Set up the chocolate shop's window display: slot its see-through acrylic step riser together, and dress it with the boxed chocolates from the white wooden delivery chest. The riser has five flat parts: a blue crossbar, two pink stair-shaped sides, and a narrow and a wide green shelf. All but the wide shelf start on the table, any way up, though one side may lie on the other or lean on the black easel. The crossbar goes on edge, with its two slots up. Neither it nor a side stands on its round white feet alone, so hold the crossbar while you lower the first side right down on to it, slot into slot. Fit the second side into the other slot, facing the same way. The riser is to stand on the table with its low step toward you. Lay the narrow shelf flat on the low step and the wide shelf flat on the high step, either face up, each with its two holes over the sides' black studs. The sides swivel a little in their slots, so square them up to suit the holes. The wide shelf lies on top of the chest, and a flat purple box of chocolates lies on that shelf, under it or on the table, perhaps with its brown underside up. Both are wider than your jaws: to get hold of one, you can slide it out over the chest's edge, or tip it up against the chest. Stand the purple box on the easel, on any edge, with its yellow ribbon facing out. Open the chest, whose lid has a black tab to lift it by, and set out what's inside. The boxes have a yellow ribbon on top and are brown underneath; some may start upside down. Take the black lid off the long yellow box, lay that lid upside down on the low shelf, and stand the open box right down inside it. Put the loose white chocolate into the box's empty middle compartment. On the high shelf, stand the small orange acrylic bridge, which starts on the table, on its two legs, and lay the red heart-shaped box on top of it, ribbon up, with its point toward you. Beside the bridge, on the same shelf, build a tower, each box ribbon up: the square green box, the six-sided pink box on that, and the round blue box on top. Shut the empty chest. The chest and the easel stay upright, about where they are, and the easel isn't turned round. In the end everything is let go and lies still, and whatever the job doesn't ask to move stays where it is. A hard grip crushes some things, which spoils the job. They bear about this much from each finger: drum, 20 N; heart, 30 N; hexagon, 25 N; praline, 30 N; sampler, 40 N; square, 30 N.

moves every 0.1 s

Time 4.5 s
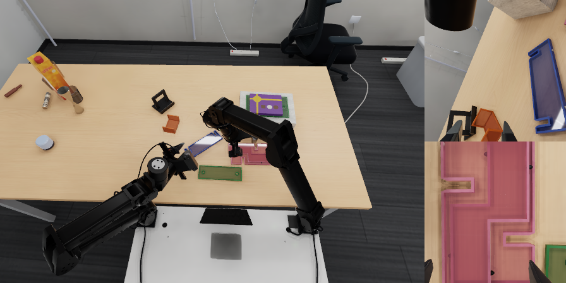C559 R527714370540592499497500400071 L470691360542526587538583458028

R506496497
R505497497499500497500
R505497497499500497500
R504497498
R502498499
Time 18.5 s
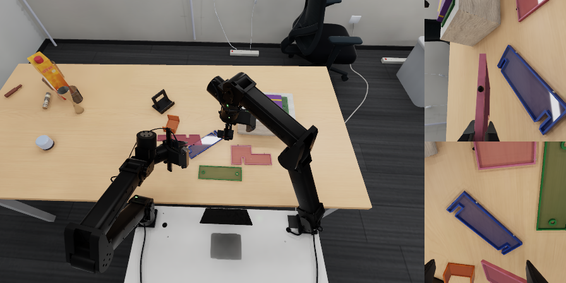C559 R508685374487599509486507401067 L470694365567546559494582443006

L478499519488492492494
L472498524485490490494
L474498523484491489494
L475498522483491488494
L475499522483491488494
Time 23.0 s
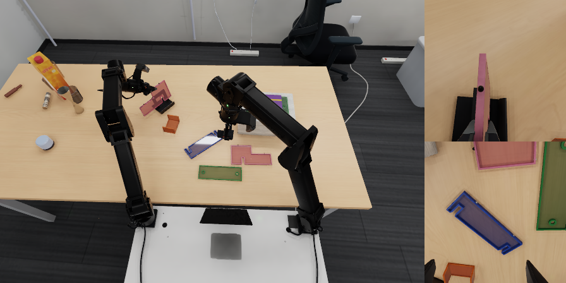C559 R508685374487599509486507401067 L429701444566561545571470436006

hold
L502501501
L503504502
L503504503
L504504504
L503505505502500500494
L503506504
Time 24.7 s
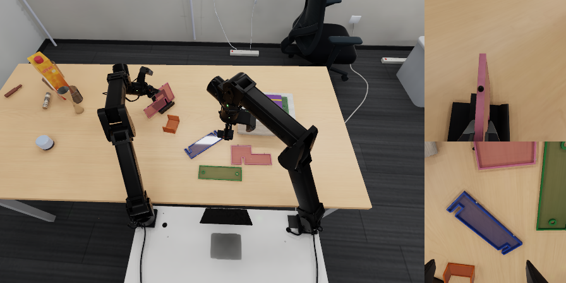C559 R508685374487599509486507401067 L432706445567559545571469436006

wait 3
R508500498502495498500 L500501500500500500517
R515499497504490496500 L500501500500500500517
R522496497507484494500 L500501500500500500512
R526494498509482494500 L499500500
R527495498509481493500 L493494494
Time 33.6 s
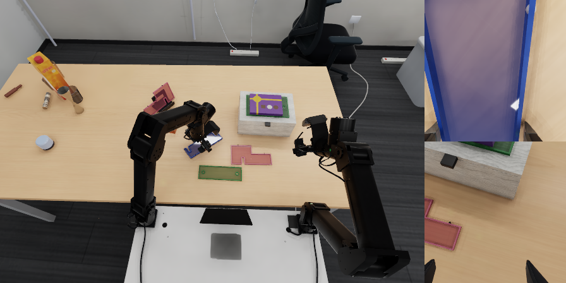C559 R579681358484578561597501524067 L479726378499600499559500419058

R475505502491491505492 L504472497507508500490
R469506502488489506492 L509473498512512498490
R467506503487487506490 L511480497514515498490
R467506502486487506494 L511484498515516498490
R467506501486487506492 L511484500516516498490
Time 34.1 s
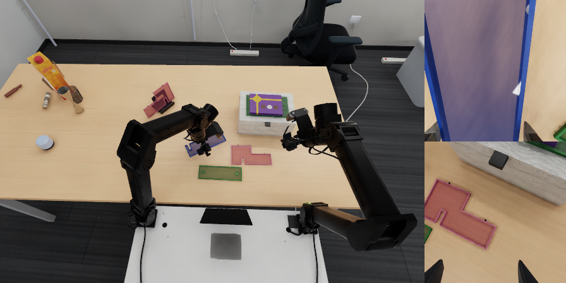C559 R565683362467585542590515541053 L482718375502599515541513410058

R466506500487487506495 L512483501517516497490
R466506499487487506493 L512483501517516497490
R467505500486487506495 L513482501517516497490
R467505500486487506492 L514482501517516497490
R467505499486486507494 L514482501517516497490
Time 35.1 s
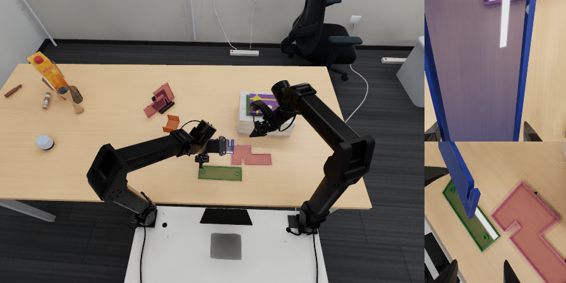C559 R534688368444582489562550561032 L490709370525583550496552415058

R470502496486486506500 L515479502517515496490
R481501494490490504500 L512482503513511496490
R484500493491492504500 L510484504510508496490
R485498494491493504500 L509486503509506496490
R483500495491492504500 L509486503508505496490
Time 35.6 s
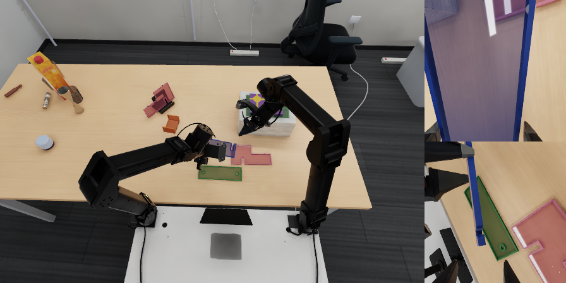C559 R524689370441576472549562562032 L492706370533576556485563424058

R487499493492493503500 L510486503507505496490
R492498493494496502500 L508487504506503496490
R494498493495497501500 L507488504504502496490
R493498494495496501500 L506489504503501496490
R492499494494496502500 L506489504503501496490
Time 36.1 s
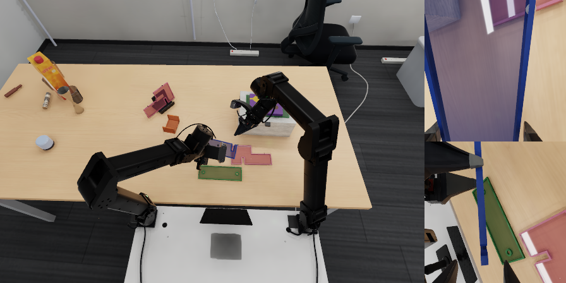C559 R520690371441573464544566561032 L493706370535574557482565426058

R492499493493496502500 L506489504503501496490
R492498493494496502500 L505490503503500497490
R494498493495497502500 L504493502
R497497493496498501500 L502496502
R499497494496499501500 L501498501
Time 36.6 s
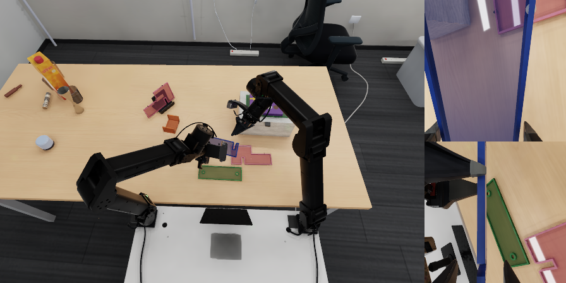C559 R517690371441570460540568561032 L494703370538572558484567428058

R500497493496499500500
R500498493497500500500
R500498494
R499497495
R499496497
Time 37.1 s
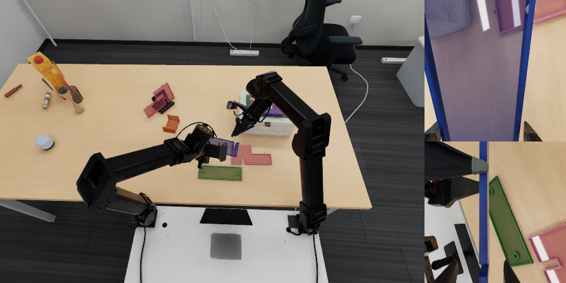C559 R517690369442569458540570559032 L495703370538572559484567428058

R500497498
hold
hold
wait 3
R495506497
R489513494500499501500
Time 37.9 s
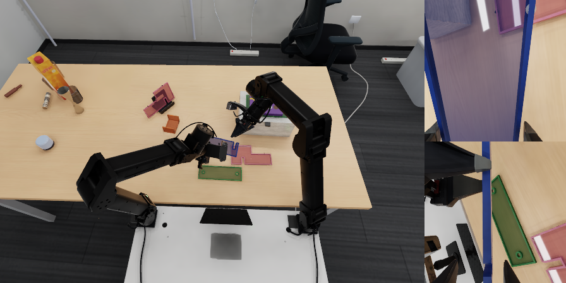C559 R516691368442569457540570558032 L494703370538572559484567428058

R483518492
R481520493500500502500
R484517495
R487513497
R492507499501500501477
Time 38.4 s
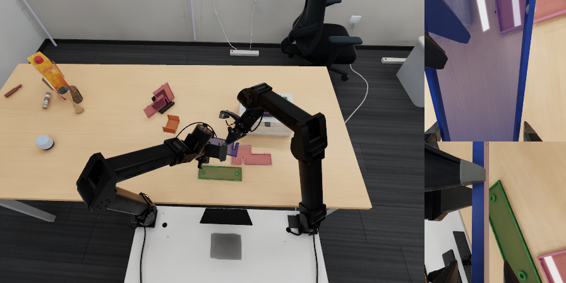C559 R510698365441568456539571558027 L494703370538572559484567428058

R495504500501500501477
R498502501501500501478
R499502501501500501490
R499501500501500500493
R499501500500500500493
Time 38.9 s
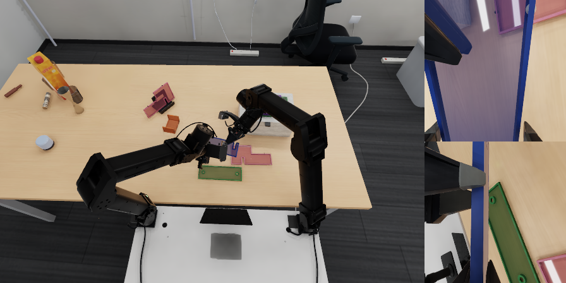C559 R509699364441568457538571559008 L495703370538572559484567428058

R499501500500500500493
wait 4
L500500500500500499516
L500500500500500499516
L501500500500500499513
L499504498
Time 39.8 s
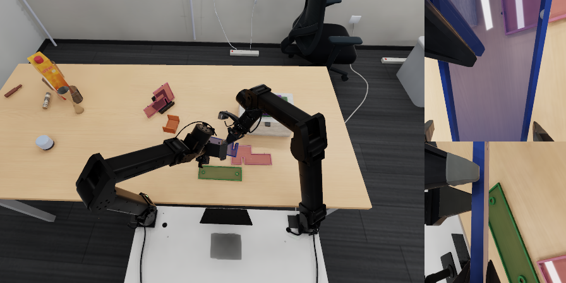C559 R509699364441568457539571559008 L495702371538570560486569429073

L499504498
L499504498
L499504498
L498501497
L497499495
R500499501 L490489488
L484481482498500500500
R498490505505498500493 L476483493495497496483
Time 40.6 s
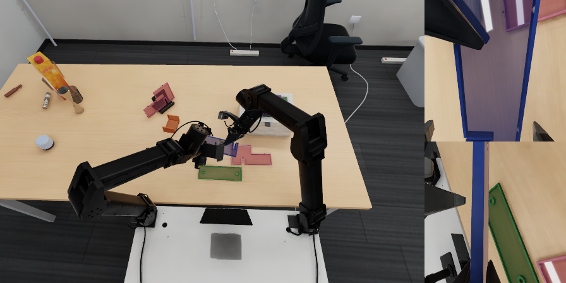C559 R509699365441568457539571559008 L491696368540570560487569428069

R496481509509496500493 L472490506493495492483
R494483513514494500493 L471496517492494489472
R494492515516493500493 L474499521492495487480
R497500512512494499493 L484500515494497490489
R496506514513494499493 L485499517495497490488
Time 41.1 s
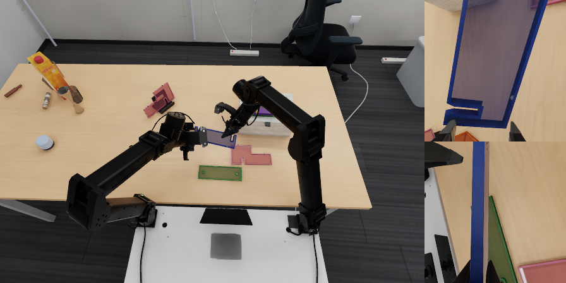C559 R507694371444576466533557575008 L479695376545569557507561421036

R494511517516493500493 L481498522494496487490
R494509515514495500493 L483498518495496490494
R493512516515495500493 L485498518495497489500
R493517518516494500493 L481498522494496487500
R494514516514494500493 L483499518495496490500
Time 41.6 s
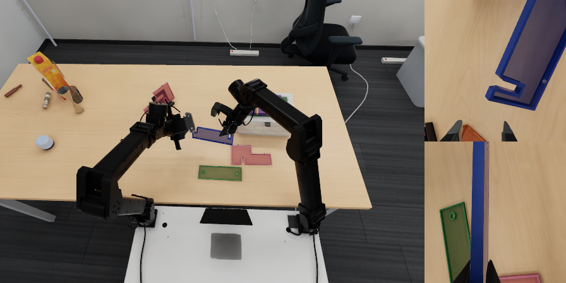C559 R505700377448582478525540588008 L469695387551566555524550417028

R493515518515494500493 L484498517495496489500
R492520520518494500493 L481498521493496487500
R493517517515495500493 L484500518494496489500
R493517519516495500493 L485500517495497489500
R492521521518494501493 L481499520494496487500
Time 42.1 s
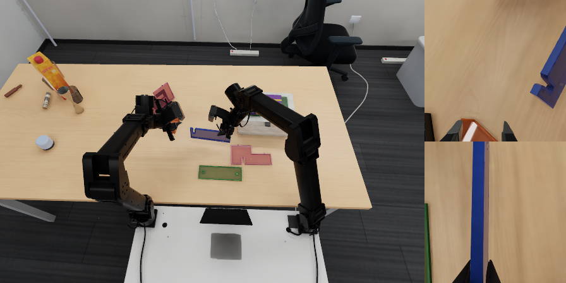C559 R502709383450586490516520597008 L460695396557562554539537416028

R493518518515495500493 L483499518495496489500
R493515518514495501493 L484498517495496488500
R492516518515495501493 L482498521494495486500
R494514516512497500493 L483499517494496489500
R496506511508499500493 L484499517494496489500
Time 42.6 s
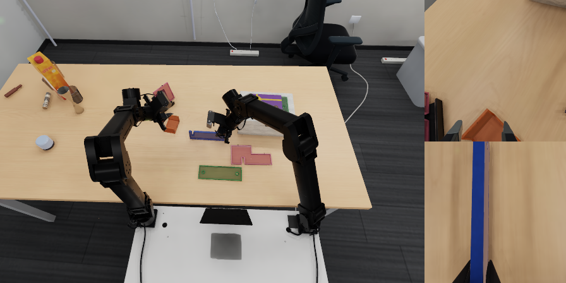C559 R501717388451587501508504600008 L451695407562556555552523418028

R497499507505500501493 L481499520493496487500
R498497506503501501493 L484501516494496489500
R498496505503501501493 L484502515494496488500
R498496505503501501493 L482500520493496486500
R498496505503501501493 L483501517494496489500
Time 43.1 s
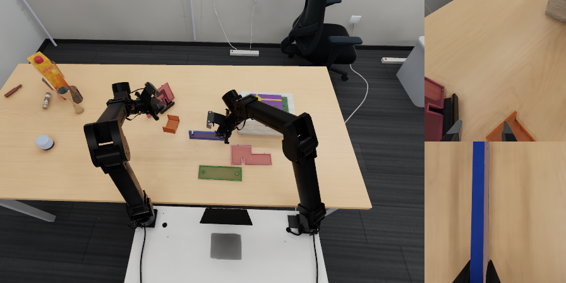C559 R500718388450587502508502600008 L441695417566550556562506422028

R499496504 L484501516494496488500
R499497503 L482500520493495486500
R499498501 L484501515494496488500
L482500516494496488500
L482499520494496487500
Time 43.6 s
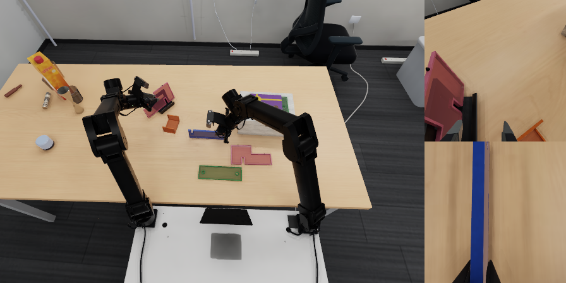C559 R500717389450586504508500600008 L432696427569543558568488428028

L484501516494496489500
L486503513494496490500
L488502513496497490500
L489503512496498491500
L490503509497498492500
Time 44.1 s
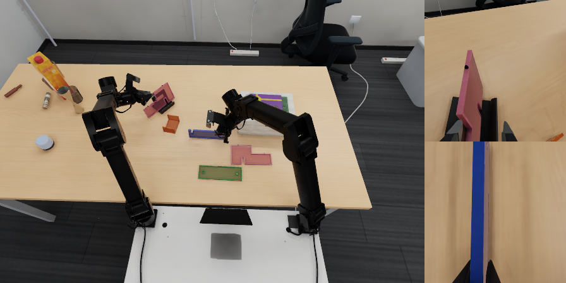C559 R500717389450586504508500600008 L425699435570539560571473434028

L495501504498499495500
L498502503499500496500
L498503503499500496500
L497504503499500496500
L497504503499500497500
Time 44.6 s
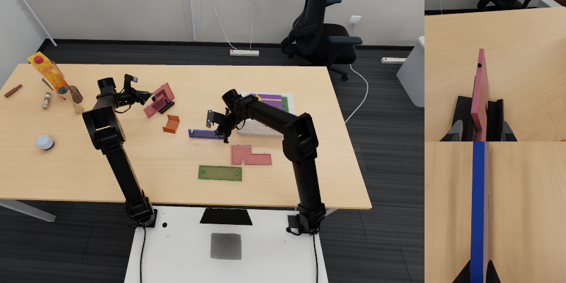C559 R500717389450586504508500600008 L423701437571537561571468437028

L497503503499500497500
L497504503
L498503502
hold
L501498499
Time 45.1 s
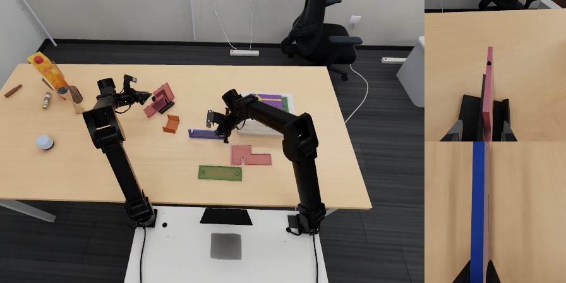C559 R500717389450586504508500600008 L422703439571536561571466438028

L501498499
L501498498
hold
hold
hold
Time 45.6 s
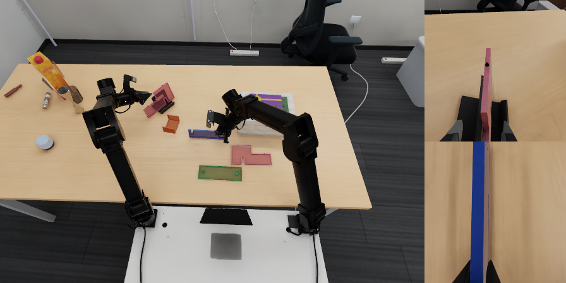C559 R500717389450586504508500600008 L422702438571535560570466437028

hold
R501501500 L506503506
R501502500 L512505512
R501503501500500499493 L517507518
R501503501 L519509520
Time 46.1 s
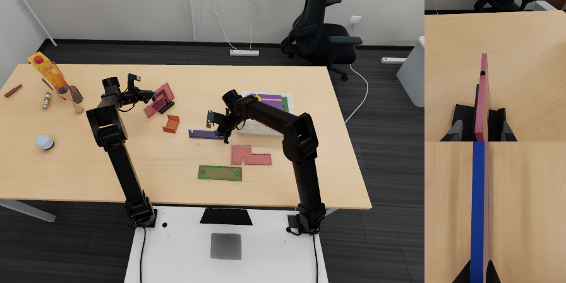C559 R500717389450587504508500600008 L427704442573535559569465436028

R501502501 L513507517
L508506514
L503503509501498501472
L500502506501498501472
L499502504501499501486
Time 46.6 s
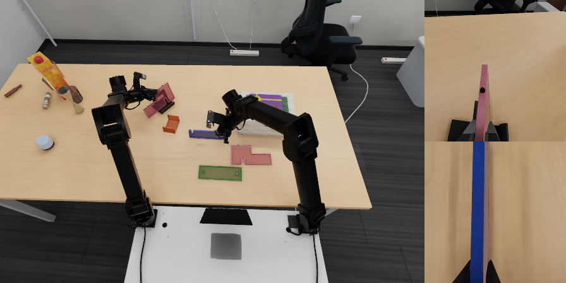C559 R500717389450587504508500600008 L431705446572535560569465437006

L499502502501499501495
L500502502501499501494
L499502502501499501494
L499495501
L499488501
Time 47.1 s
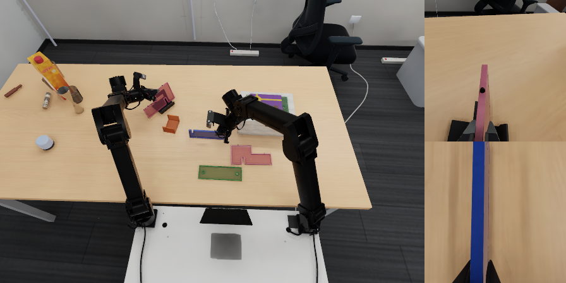C559 R500718389450587504508500600008 L431705446572534560569464437006

L504479495500497502494
L509470489501496503494
L516468482503495503494
L520474478504493503494
L521480478504492503494
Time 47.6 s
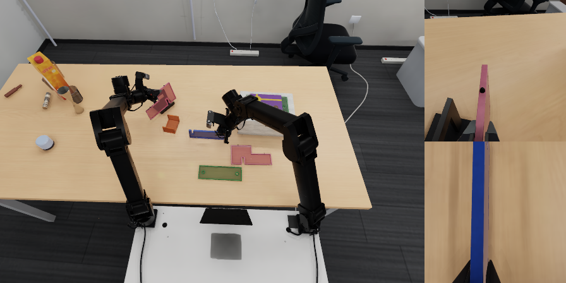C559 R500718389450587504508500600008 L437699438564539566576468444006

L519481479505491504494
L519479479506491504494
L519479479506491504494
L519480479505491504494
L518482479505491504494
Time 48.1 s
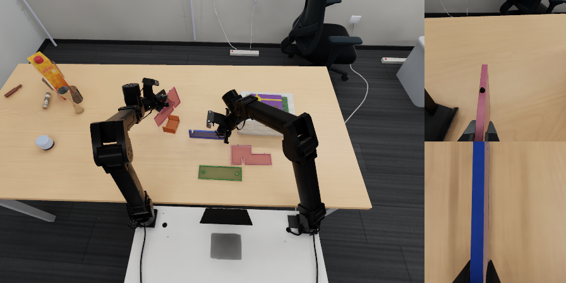C559 R500718389450587504508500600008 L446694425552541575585476454006

L518484479505491504494
L518484479505491504494
L518485479505490504494
L518485478506490504494
L517486478506490504494
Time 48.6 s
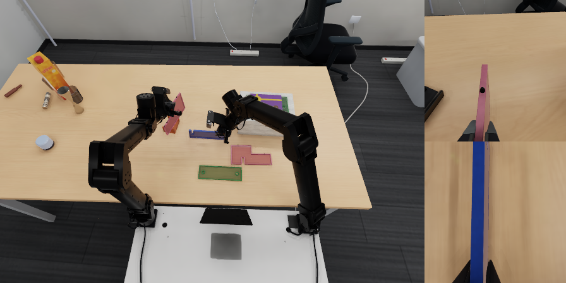C559 R500718389450587504508500600008 L456691413538543582592485465006

L517487479505489504494
L517488479505489503494
L517490478505489503494
L516493478505489503494
L514493479505489503494
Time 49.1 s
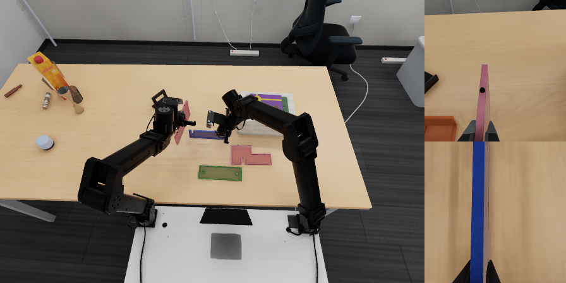C559 R500718389450587504508500600008 L466691400524542588597494477006

L507492488504491502494
L505492491504492501494
L506494490504492501494
L508495488504493501494
L505494491504494500494
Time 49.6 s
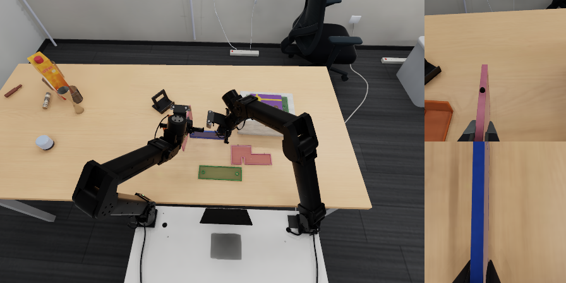C559 R500718389451587504508500600008 L470691394515540590599499485006

L501493496503495499494
L501493497503496499494
L501493497503496500494
L502494496503495500494
L502494495503495500494
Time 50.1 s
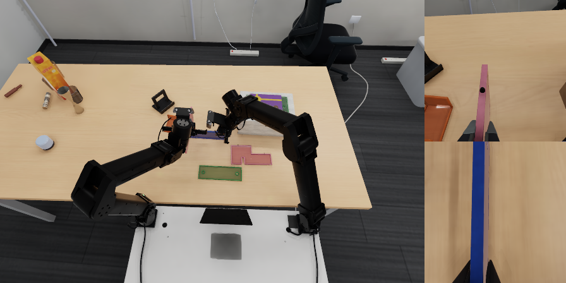C559 R500718389451587504508500600008 L472691391511539591599500488006

L502495495502495500494
L500496497502496500494
L498495499502497499494
L498494501503497499494
L498494501502497499494
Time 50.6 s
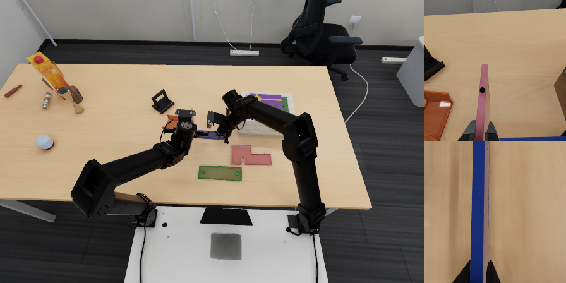C559 R500718389451587504508500600008 L473691389509539592599502490006

L498493502502498499494
L498494502502498499494
L498494502502498499494
L499494501
L500495501
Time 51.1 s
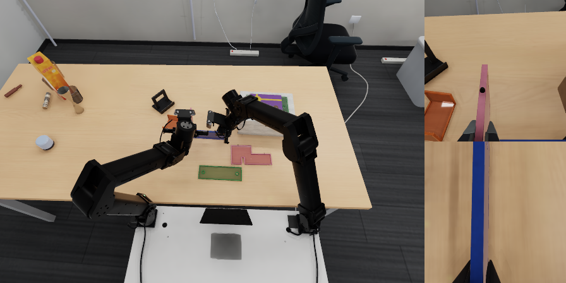C559 R500718389451587504508500600008 L472690390507538592600501492006

L501497501
hold
hold
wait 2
R500503500
R499506500
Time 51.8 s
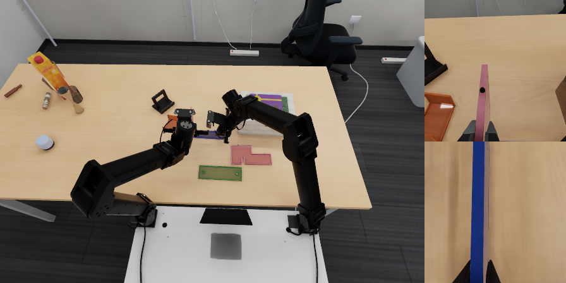C559 R500718390450587505508500600008 L473689390507537592600501492006

R500507499
R501507498
R500500500500500500493
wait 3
R500501499
R500501500
